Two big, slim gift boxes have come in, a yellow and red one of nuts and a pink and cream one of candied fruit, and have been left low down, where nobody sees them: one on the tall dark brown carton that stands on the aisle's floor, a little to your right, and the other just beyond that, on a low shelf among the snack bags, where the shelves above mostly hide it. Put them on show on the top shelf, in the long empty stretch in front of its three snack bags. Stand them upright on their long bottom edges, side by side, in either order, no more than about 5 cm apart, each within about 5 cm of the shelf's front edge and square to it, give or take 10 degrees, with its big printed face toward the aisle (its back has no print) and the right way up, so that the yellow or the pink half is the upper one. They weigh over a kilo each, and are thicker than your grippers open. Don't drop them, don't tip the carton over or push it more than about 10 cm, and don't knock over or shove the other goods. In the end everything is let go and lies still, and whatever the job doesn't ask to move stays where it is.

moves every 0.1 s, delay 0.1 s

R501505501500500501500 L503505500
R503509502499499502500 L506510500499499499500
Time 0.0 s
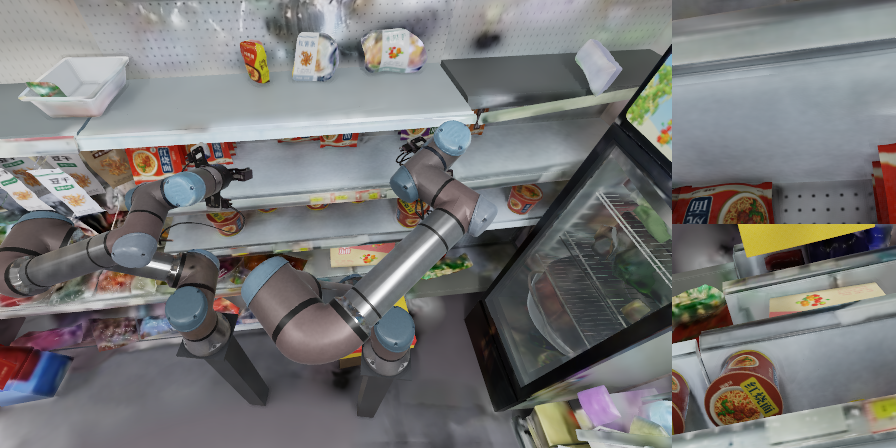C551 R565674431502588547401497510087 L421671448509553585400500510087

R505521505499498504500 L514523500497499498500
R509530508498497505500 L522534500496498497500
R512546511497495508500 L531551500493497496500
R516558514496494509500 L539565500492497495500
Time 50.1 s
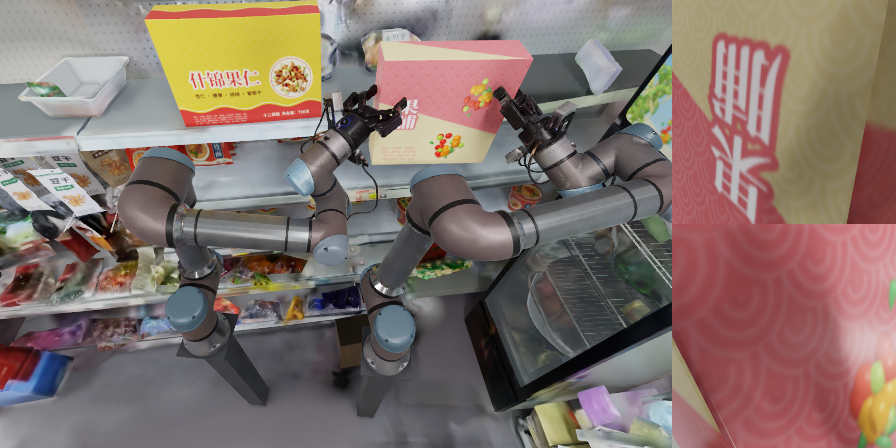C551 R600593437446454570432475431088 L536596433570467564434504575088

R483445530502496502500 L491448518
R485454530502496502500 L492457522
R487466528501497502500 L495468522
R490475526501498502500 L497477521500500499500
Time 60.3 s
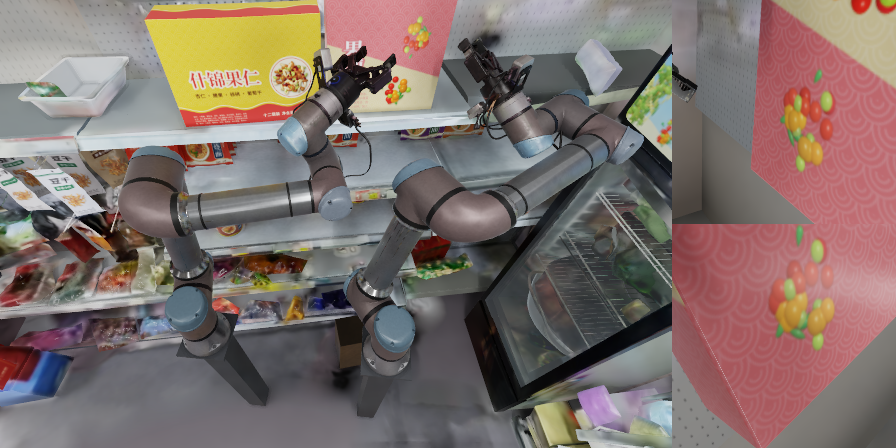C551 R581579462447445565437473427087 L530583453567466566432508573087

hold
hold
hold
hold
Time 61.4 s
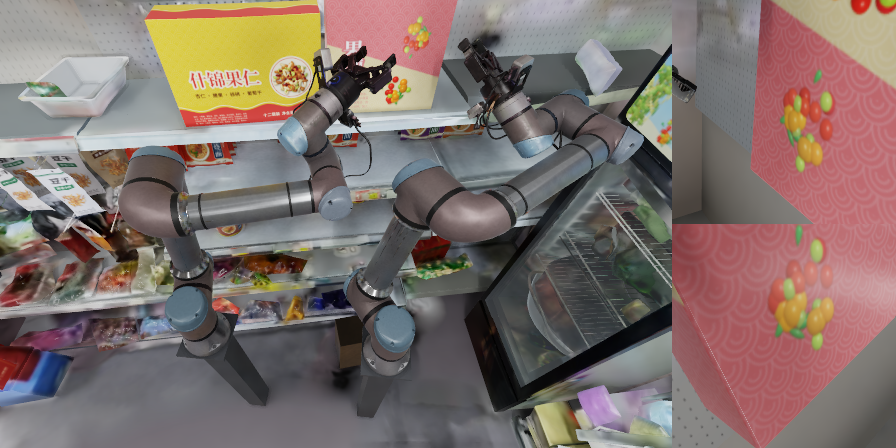C551 R581579462447445565437473427087 L530583453567466566432508573087

done
